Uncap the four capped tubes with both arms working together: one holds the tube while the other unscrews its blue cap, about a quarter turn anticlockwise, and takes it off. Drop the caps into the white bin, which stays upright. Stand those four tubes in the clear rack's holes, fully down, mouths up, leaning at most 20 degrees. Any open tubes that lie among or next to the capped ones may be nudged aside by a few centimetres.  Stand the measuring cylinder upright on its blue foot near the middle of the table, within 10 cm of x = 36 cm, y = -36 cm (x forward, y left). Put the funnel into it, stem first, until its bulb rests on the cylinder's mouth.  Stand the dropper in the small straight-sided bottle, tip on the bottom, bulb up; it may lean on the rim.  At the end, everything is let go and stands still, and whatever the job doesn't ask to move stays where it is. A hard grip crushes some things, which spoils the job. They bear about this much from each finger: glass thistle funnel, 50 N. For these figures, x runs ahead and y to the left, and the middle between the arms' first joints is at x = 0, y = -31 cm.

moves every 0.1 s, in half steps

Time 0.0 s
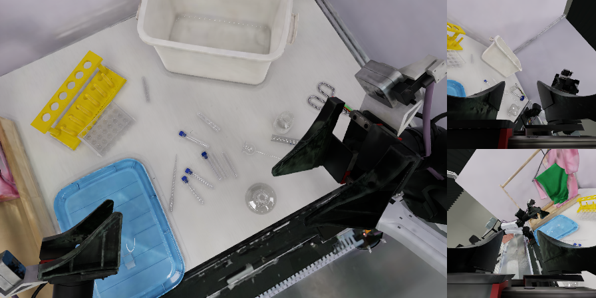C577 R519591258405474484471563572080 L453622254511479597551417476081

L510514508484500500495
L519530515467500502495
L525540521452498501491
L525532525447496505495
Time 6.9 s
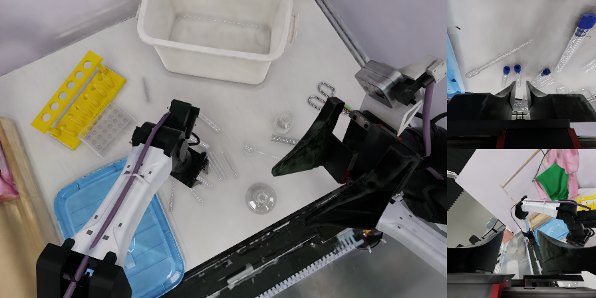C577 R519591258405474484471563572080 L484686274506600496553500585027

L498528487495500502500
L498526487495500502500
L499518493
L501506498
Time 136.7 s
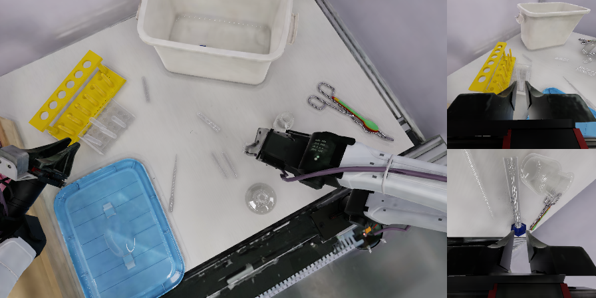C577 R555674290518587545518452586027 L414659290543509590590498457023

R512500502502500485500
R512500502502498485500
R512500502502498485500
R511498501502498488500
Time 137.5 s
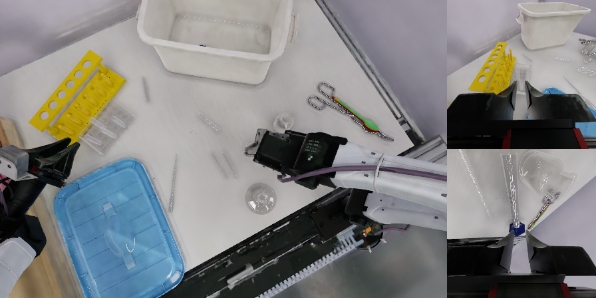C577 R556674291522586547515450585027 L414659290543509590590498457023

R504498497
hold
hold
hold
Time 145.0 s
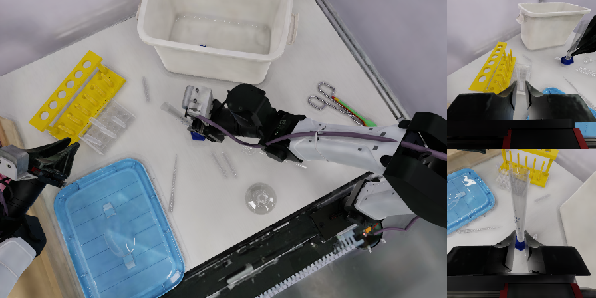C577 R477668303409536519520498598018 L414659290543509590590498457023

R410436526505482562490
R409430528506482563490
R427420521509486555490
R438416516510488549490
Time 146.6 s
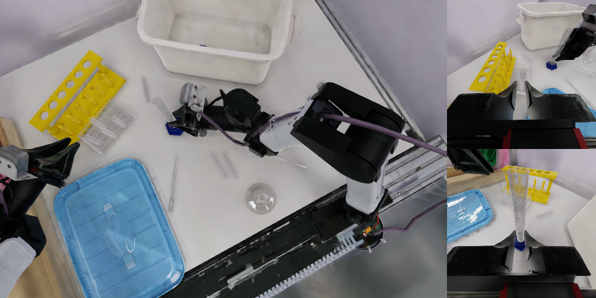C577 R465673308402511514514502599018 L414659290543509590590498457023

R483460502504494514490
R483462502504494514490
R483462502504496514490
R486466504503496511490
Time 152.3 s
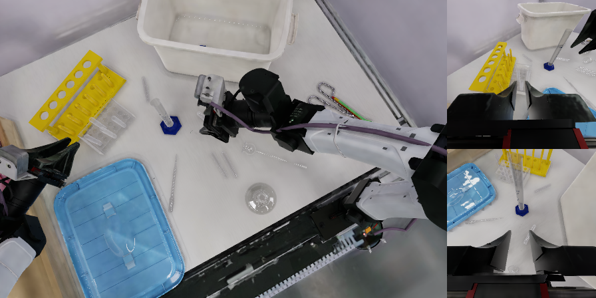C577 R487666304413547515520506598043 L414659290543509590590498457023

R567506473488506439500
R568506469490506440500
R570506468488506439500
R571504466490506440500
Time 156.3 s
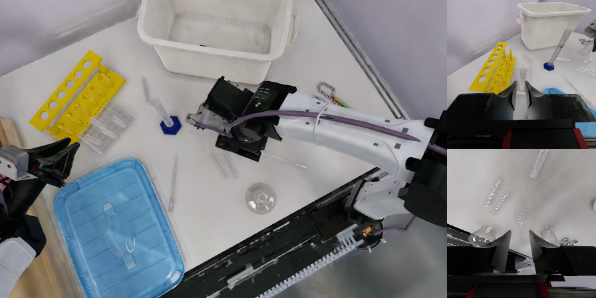C577 R516675291485599505532500595043 L414659290543509590590498457023

R503546504
R497534505
R493530508
R492526510
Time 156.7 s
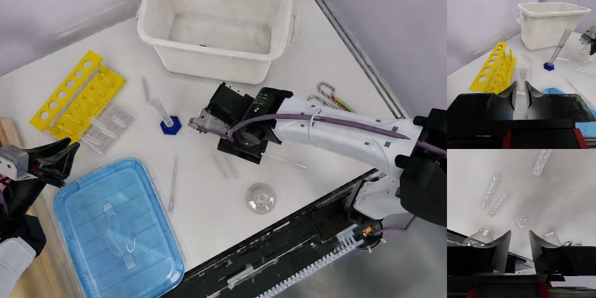C577 R516680291485599505532500595043 L414659290543509590590498457023

R493528508
R496524507
R496524507
R497522505
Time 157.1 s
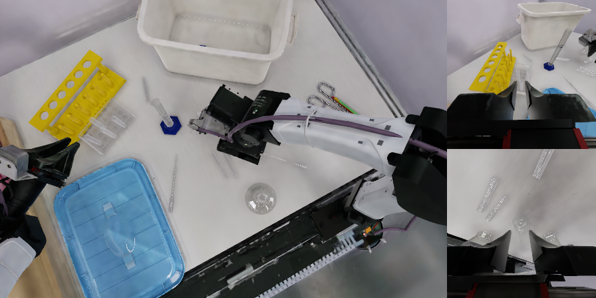C577 R516683291485599505532500595043 L414659290543509590590498457023

R499526506
R500526504
R497520505
R497514505
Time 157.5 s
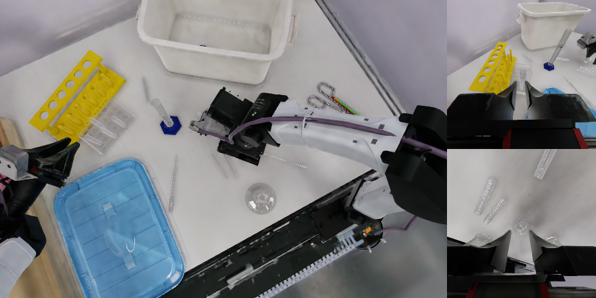C577 R516685291485599505532500595043 L414659290543509590590498457023

R497510505
R499508506
R500510504
R501508503
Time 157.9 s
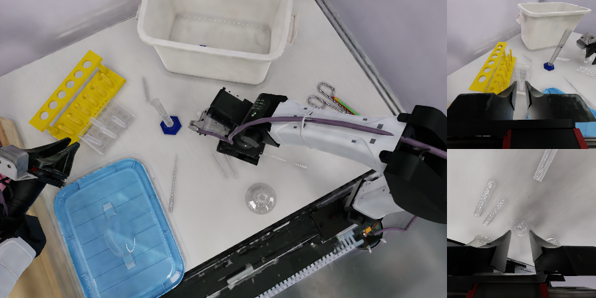C577 R516686291484599505532500595043 L414659290543509590590498457023

R501506503
hold
hold
hold
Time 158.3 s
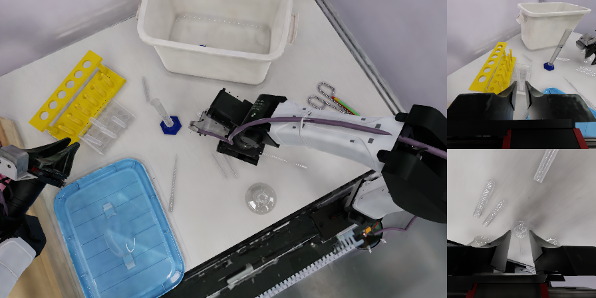C577 R516686291484599505532500595043 L414659290543509590590498457023

hold
hold
R502500501500498500492
R502500501500500500492
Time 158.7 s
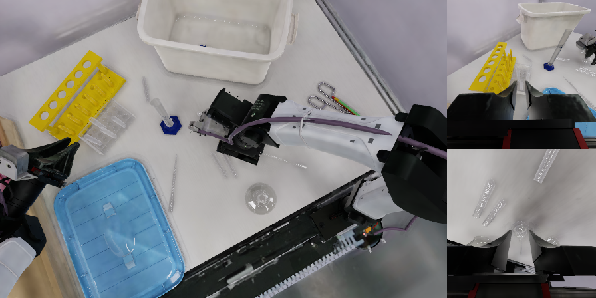C577 R516686291484599505531500595039 L414659290543509590590498457023

R502500501500500500484
R502500501500500500484
R500500500500500500484
R502500501500500500484
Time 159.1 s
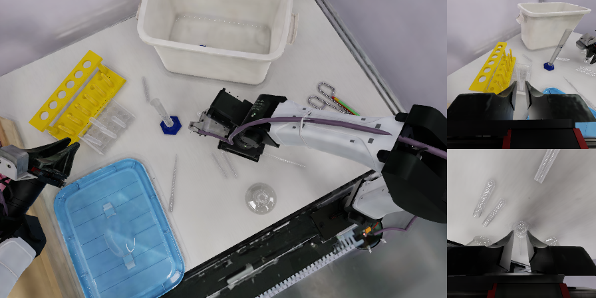C577 R516686291484599505531500595027 L414659290543509590590498457023

R502500501500500500492
R500500500500500500492
R500470500500500500492
R500442500
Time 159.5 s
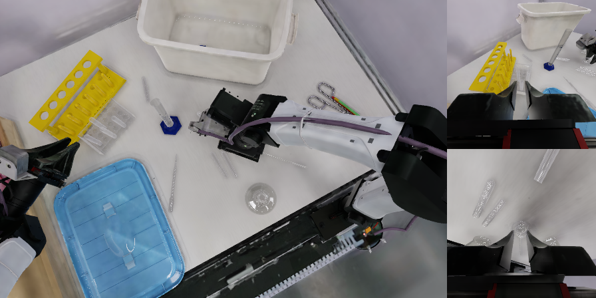C577 R516686291484599505531500595027 L414659290543509590590498457023

R495408502502500505490
R482376508504498514490
R457362515507496533490
R445362517507492545490
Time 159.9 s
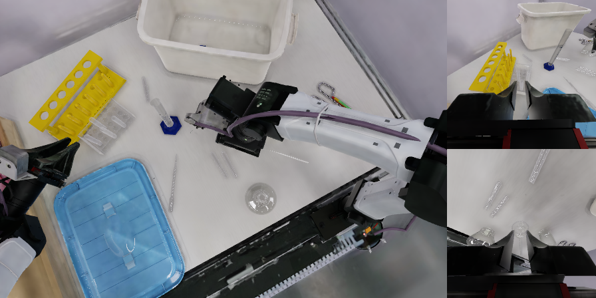C577 R513674293479597507530500595027 L414659290543509590590498457023

R437372515506488551490
R430378514504486555490
R423376515504484559490
R415370517506484563490
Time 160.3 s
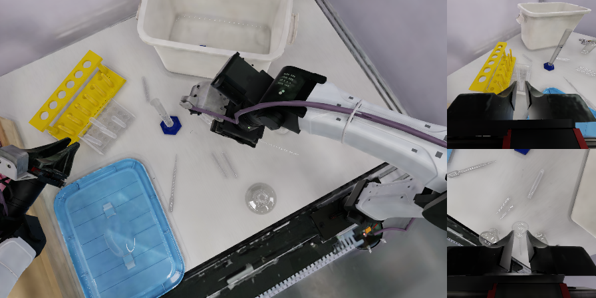C577 R508663295462592506527504596027 L414659290543509590590498457023

R410364519508484568490
R404356520510484572490
R404352520512484573490
R423376515511486559490
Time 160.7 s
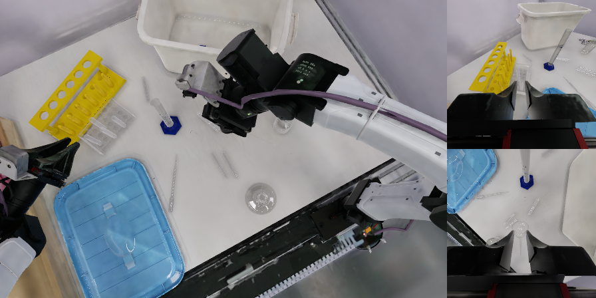C577 R497650299438579505520510597027 L414659290543509590590498457023

R423372515513486560490
R421364516513486564490
R414348519513484571490
R430362516514488562490
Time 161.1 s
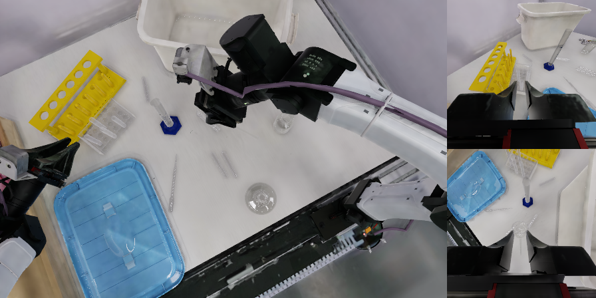C577 R489641301424565503514511598027 L414659290543509590590498457023

R428352515513488564490
R425348511512486566490
R439364507510488556490
R435352510512488561490
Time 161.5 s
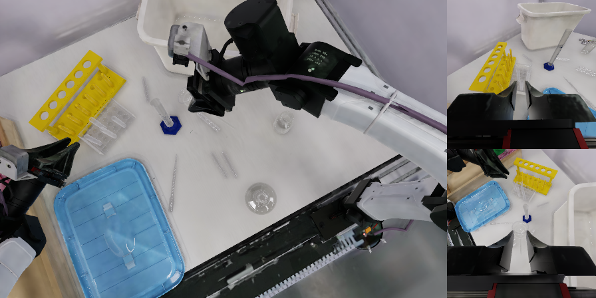C577 R482631304412548502508510599027 L414659290543509590590498457023

R431350510511488563490
R423340515510486569490
R437362511509488558490
R436362513509486558490
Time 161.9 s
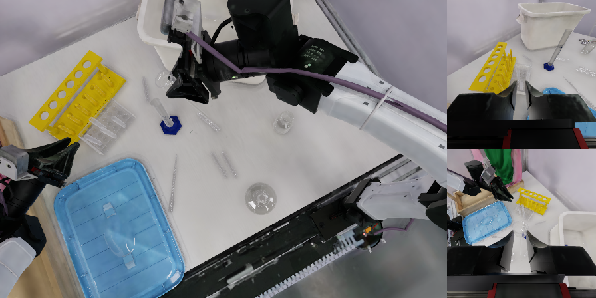C577 R473620306404528500502509600027 L414659290543509590590498457023

R437358511510486560490
R430342514512484569490
R448362508512488557490
R461392504511490550490
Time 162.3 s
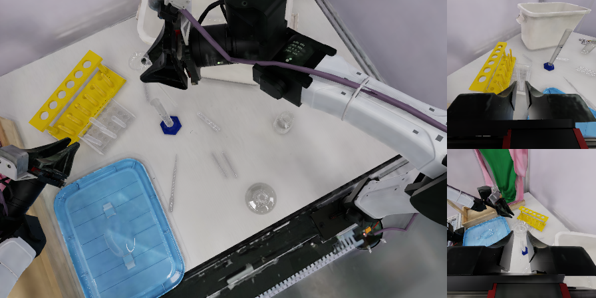C577 R465610310400508496497508600027 L414659290543509590590498457023

R474418497509492542490
R480434496509492537490
R486462492506492526490
R491482491502494517490
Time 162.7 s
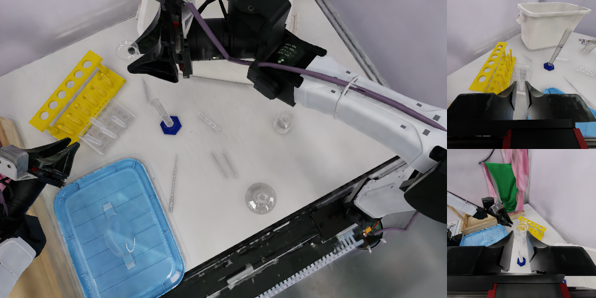C577 R462605310400496495494504600027 L414659290543509590590498457023

R496488491500496512490
R498490492501496510490
R498492492501496510490
R498492492501496507490
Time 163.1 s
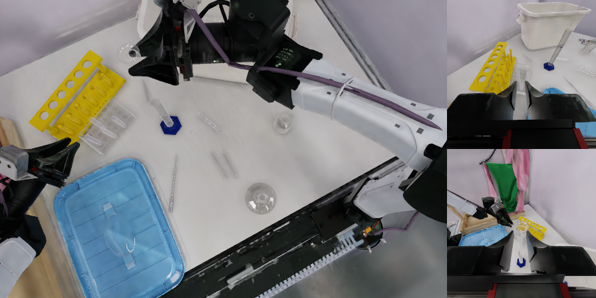C577 R462607310400494494494503600027 L414659290543509590590498457023

R497488494501496507490
R497482494501498507490
R497480494501498507490
R497480494501498507490
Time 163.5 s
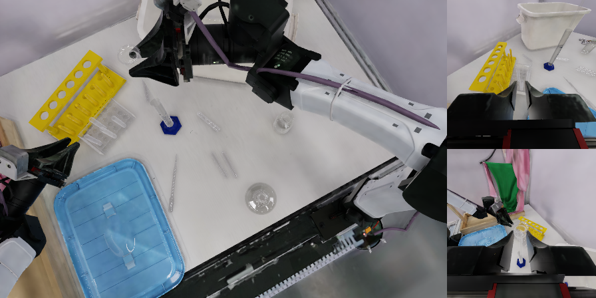C577 R462607310400494494493503600027 L414659291543509590590498457023

R498482492501496507490
R498484492499496506490
R498488495
R498494495
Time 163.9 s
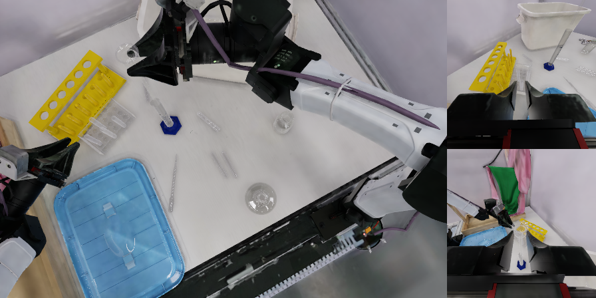C577 R462605309401491492492503600027 L414659291543509590590498457023

R499498497
hold
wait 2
R498508499
R498518499
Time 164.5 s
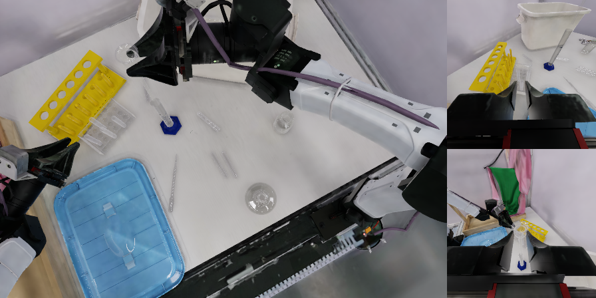C577 R461605309401490492491503600027 L414659291543509590590498457023

R498526499501502498490
R498532499
R497534501
R498532504
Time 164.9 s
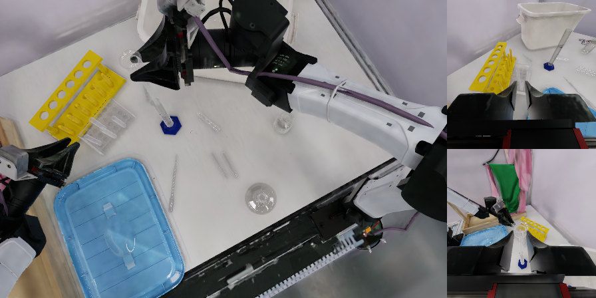C577 R462610309401492492491504600027 L414659290543509590590498457023

R498540504
R498546504
R498550504
R498548504
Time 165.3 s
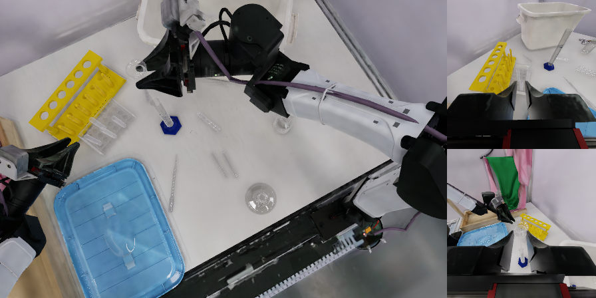C577 R462618309401493492491505599027 L414659290543509590590498457023

R498544504
R498542504505502503490
R499542502505502503490
R499542502505502503490
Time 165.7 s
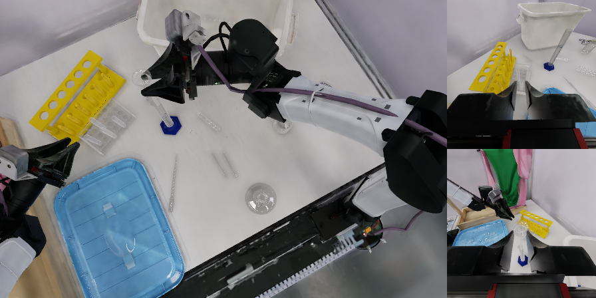C577 R462626309401493492491506599027 L414659290543509590590498457023

R501544503505502503490
R499544502507502504490
R499544502507502504490
R501544503507502504490
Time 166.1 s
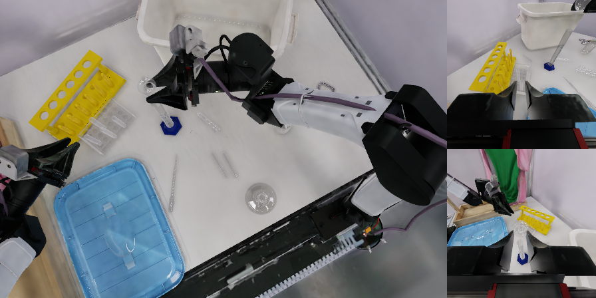C577 R462633309401494492491506599027 L414659291543509590590498457023

R501526503507502504490
R501522503507502504490
R501518503507502504490
R501520503507502504490
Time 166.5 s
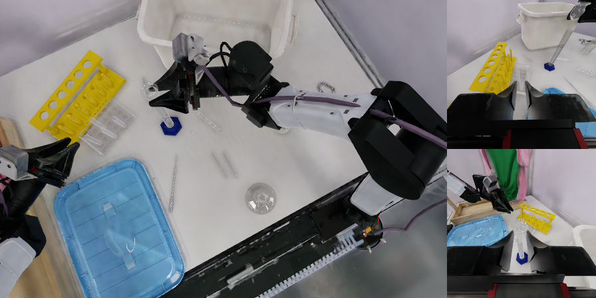C577 R462638309401493492491505599027 L414659291543509590590498457023

R502520501505502503490
R502518501505502503490
R502514501505502503490
R501514503505502503490
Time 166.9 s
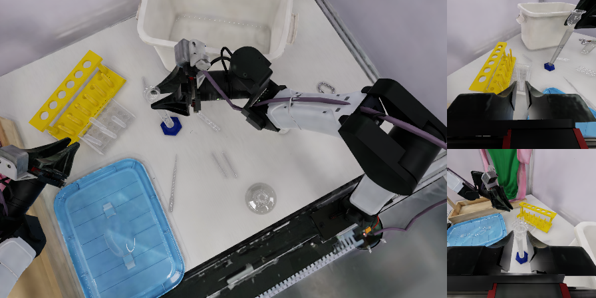C577 R462642309401492492491505600027 L414659291543509590590498457023

R501518503
R501518503
R502514501
R502508501
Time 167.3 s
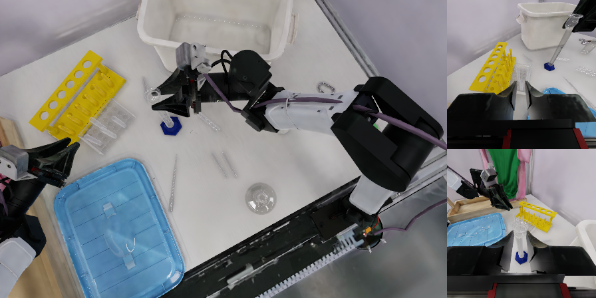C577 R462643309401491492491504600027 L414659291543509590590498457023

R502508501
R501508503
R501508503
R501508503
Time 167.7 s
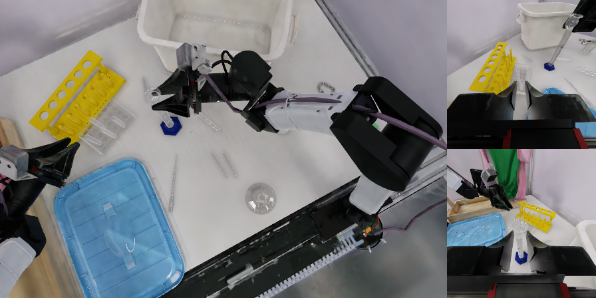C577 R462643309401491492491504600027 L414659291543509590590498457023

R502508501
R501508503
R501508503
R501508503
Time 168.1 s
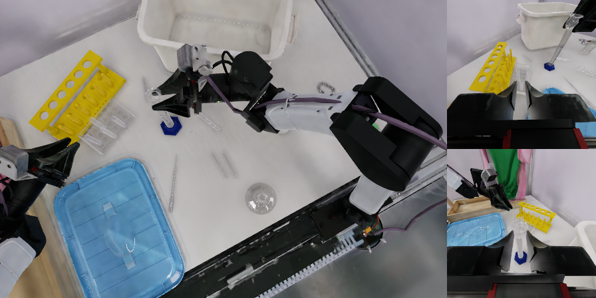C577 R462643309401491492491502600027 L414659291543509590590498457023

R499508502
R499508502
R499508502
R499508502
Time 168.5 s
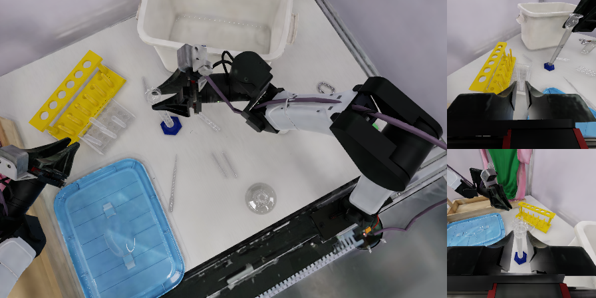C577 R462643309401491492492502600027 L414659291543509590590498457023

R500508500
R500508500
R500508500
R501508498
R501508498497500496525
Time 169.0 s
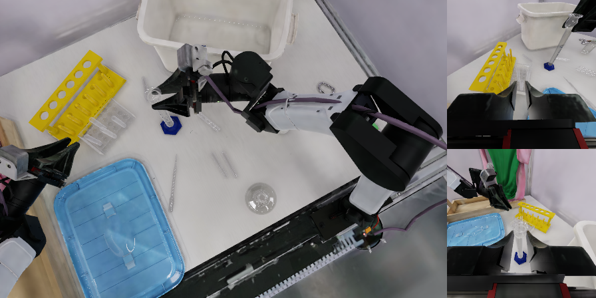C577 R462643309401491493492502600028 L414659291543509590590498457023

R501506498497500496525
R501506498497500496521
R498492499
R498474499505498507500
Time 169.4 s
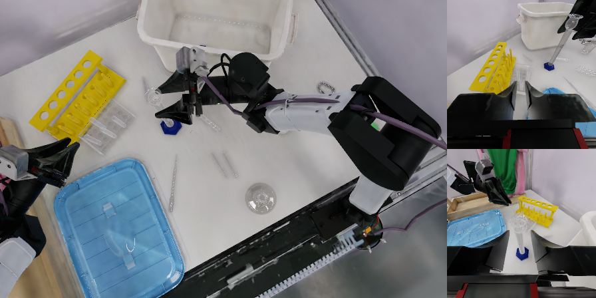C577 R462648309400496493493506600051 L414659291543509590590498457023

R497470501507498508500
R497472501507498508500
R518470501507498508500
R540468502507498508500
R567472491514490499500
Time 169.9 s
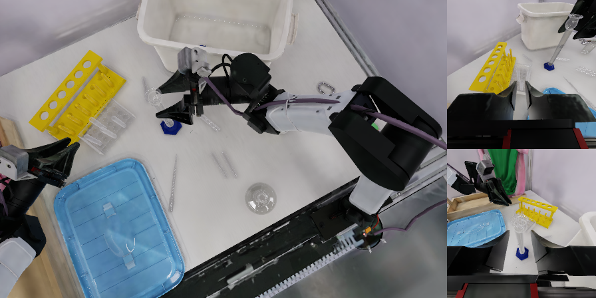C577 R464648309400495493493506600051 L414659291543509590590498457023

R589474479522484489500
R573470479523484492500
R559486464526478482500
R546516454526472473500
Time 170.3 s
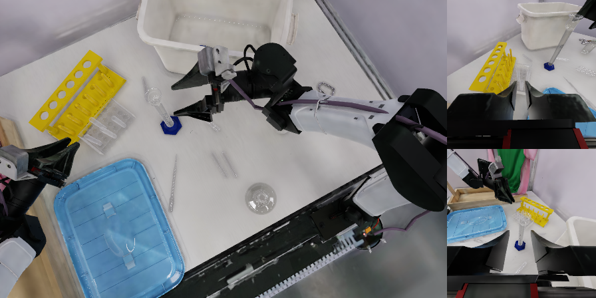C577 R473641308401497488488494599051 L414659291543509590590498457023

R538540448526470462495
R534536446528468461494
R525526446532466463491
R519520444534464464495
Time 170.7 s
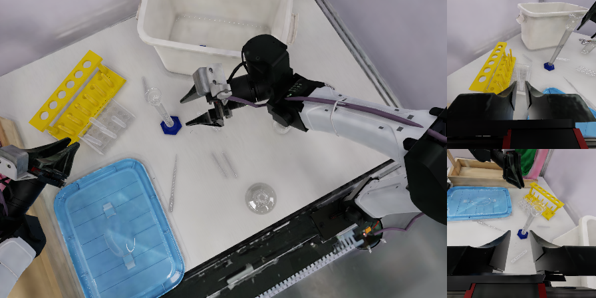C577 R477647302405519477473483595043 L414659291543509590590498457023

R517524436535462462493
R517526432533462461500
R520528435533466461494
R519530440534468459500
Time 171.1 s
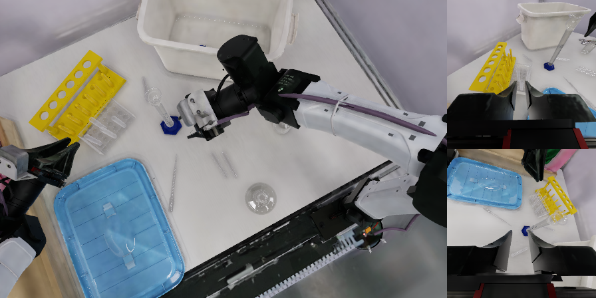C577 R477650294414539466454472584037 L414659291543509590590498457023

R517534445534468459495
R512536449532470458500
R510544453531470456495
R510548453531472456500
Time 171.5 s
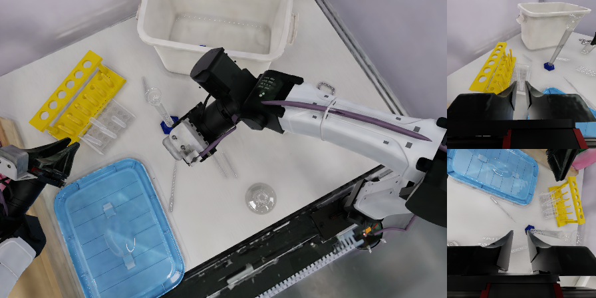C577 R476653286428559463437467570032 L414659291543509590590498457023

R508544456531472456500
R507540458533472457500
R502536463533472457500
R502536463535472458500
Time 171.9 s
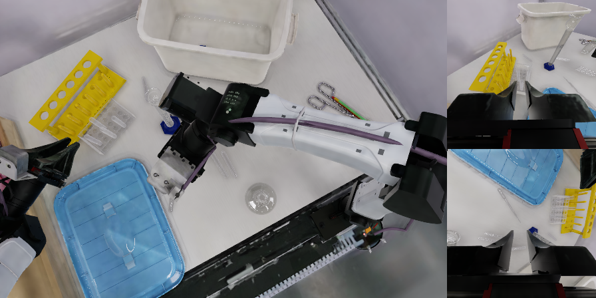C577 R474658280443574465424468556031 L414659291543509590590498457023

R502538463533472457495
R503538465533472457495
R502536467533474457495
R503534470535474458500
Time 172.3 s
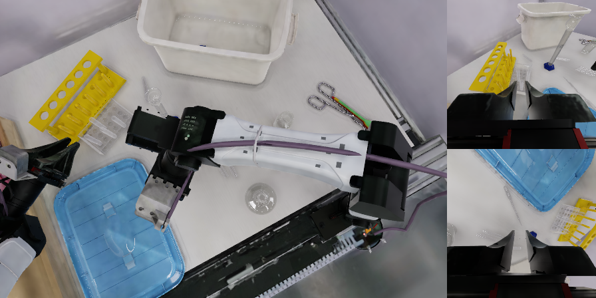C577 R470663274462588472412474539026 L414659291543509590590498457023

R506532469535474458500
R506532469536474456500
R507532470536474456500
R508534473534474455500
